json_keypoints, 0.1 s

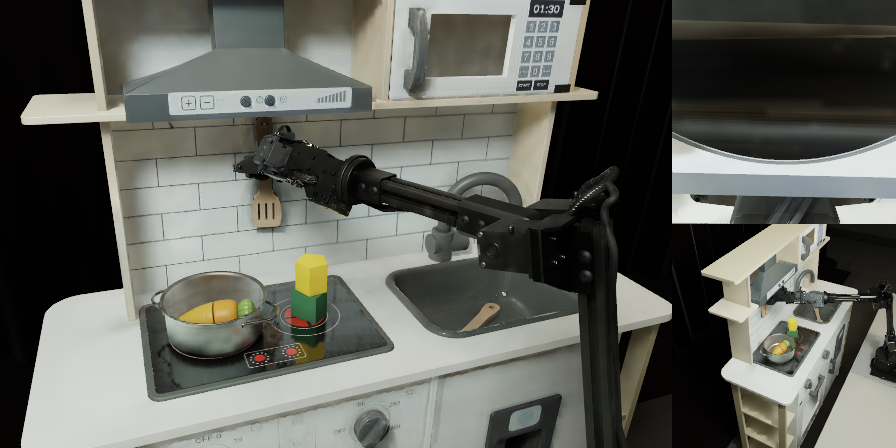R 488 118 232, 96 -6 -29, -6 -100 2, 34. Camera -185 330 451, 83 -39 -39, -41 -91 3
{"arm": {"points": [373.1, 124.8, 266.8, 489.2, 144.6, 231.6, 486.2, 90.7, 232.7]}}

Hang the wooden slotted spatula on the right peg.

{"arm": {"points": [340.3, 127.7, 273.1, 456.9, 149.0, 240.0, 454.0, 94.8, 239.6]}}
